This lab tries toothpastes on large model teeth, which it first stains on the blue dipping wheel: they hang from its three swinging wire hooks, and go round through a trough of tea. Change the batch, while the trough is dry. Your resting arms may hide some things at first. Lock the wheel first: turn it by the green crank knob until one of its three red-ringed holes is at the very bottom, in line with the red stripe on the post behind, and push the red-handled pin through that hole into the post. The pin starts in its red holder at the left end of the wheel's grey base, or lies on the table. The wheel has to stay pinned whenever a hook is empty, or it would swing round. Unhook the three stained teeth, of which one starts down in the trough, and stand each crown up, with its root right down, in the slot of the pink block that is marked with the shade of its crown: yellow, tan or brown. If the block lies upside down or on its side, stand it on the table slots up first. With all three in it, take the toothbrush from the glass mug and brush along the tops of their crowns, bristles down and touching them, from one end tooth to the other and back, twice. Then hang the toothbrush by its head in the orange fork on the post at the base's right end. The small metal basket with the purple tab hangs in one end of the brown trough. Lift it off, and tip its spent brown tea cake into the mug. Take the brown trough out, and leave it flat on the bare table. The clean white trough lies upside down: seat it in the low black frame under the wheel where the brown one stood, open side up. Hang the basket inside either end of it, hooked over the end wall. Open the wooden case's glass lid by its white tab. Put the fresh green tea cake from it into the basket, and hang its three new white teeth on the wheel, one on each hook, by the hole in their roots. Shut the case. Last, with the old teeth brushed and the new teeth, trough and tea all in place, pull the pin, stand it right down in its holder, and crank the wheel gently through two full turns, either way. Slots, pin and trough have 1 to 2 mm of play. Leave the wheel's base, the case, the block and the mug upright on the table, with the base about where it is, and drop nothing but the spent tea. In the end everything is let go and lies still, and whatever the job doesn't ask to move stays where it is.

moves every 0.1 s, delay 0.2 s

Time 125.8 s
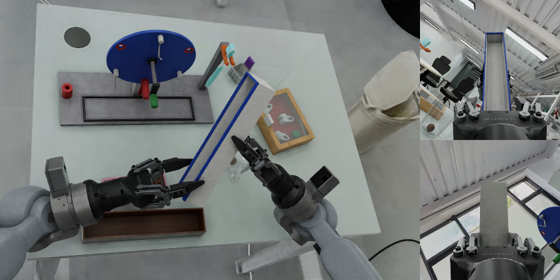C559 R562657338418451531493561579052e659668235 L555670323592473529507439421072e445654230

L509497501
L507497501
L505499500
L503500499
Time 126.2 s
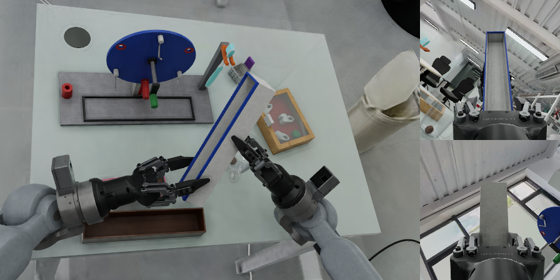C559 R562657338418451531493561579052e659668235 L557669324592473529507439421072e446654231

L501500499500501500467
L501500499500500500467
L501500499500500500476
L501501500500500500488
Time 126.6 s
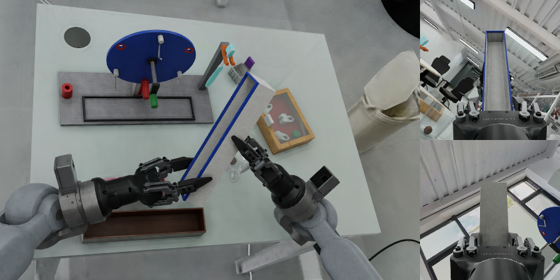C559 R562657338418451531493561579052e659668235 L558669324592473528506439421058e446655231

L501501500499500500488
L500501500499500500488
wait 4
R500501500500500500521
R500501500500500500521
R500500500500500500517
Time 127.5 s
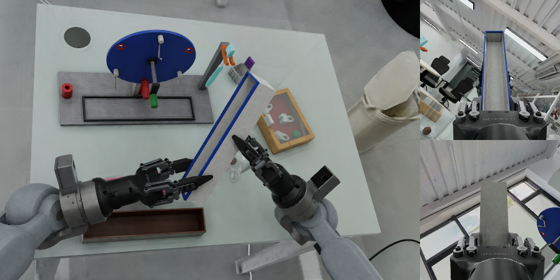C559 R562657338418451531493561579054e659668235 L558669324592473529506438421052e446655231

R500501501499500500505
hold
R501502501
R501502501
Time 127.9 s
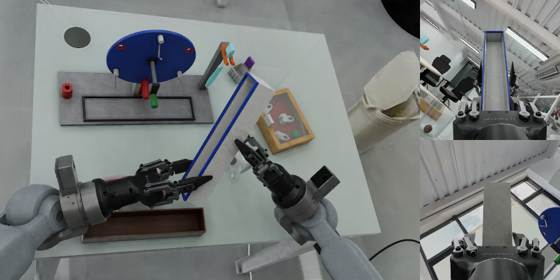C559 R562656338418451531493561579071e659667235 L558669324592473529507438422052e446655231

R501502501
R501502501
R511508497
R520514493
R526522504500503495460
R527525517501505491460
R525525534502508485463 L492507503503502507490
